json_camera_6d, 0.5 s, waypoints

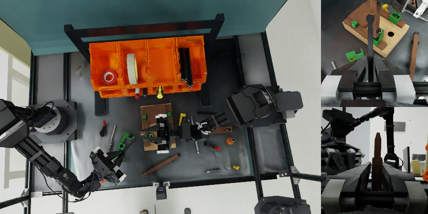R -63 103 830, -90 -5 -42, -5 -97 22, 15. L -150 182 854, 58 -45 68, 71 68 -16, 8. Camera 1043, 0 -22 -98
{"right": {"position": [-0.063, 0.103, 0.830], "rotation": [0.425, -0.218, -0.879, -0.051, -0.975, 0.217], "gripper": 0.015}, "left": {"position": [-0.150, 0.182, 0.854], "rotation": [0.393, -0.577, -0.716, 0.714, 0.682, -0.158], "gripper": 0.008}}

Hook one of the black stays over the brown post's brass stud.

{"right": {"position": [-0.063, 0.106, 0.844], "rotation": [0.426, -0.219, -0.878, -0.049, -0.974, 0.219], "gripper": 0.000}, "left": {"position": [-0.150, 0.182, 0.854], "rotation": [0.393, -0.578, -0.715, 0.715, 0.681, -0.158], "gripper": 0.000}}
